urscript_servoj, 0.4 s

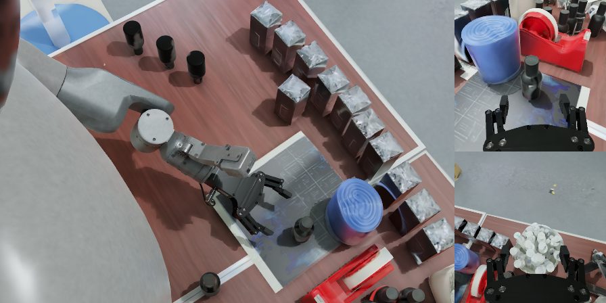R joints -1 8 26 -115 -26 52 61, 467 -327 315, 79 23 -57, 27 -96 -2, 69. L joints -6 31 59 -74 -20 -15 -13, 332 -10 64, 47 -80 -38, -86 -51 0, 69. Camera 125 -184 974, 20 32 -93, 85 -53 0
servoj([-0.0157, 0.1455, 0.4529, -2.0142, -0.4496, 0.9049, 1.0719]) # right
rq_move(0) # right
servoj([-0.1033, 0.5393, 1.0311, -1.2851, -0.3547, -0.2689, -0.2333]) # left
rq_move(3) # left

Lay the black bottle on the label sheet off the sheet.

servoj([-0.1710, 0.3957, 1.0498, -1.1058, -0.3331, -0.2950, -0.2465]) # left
rq_move(0) # left
